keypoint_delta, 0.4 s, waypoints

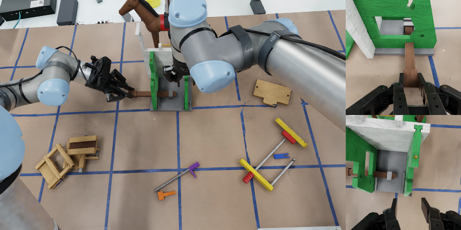R 11 620 391, -1 100 9, 100 0 8, 45. L -206 750 431, 70 71 -2, -1 -1 -100, 26. Camera 791, -5 91 40, 100 5 0

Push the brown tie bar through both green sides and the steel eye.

R500500500495500500504501500 L506501499501500527500500476
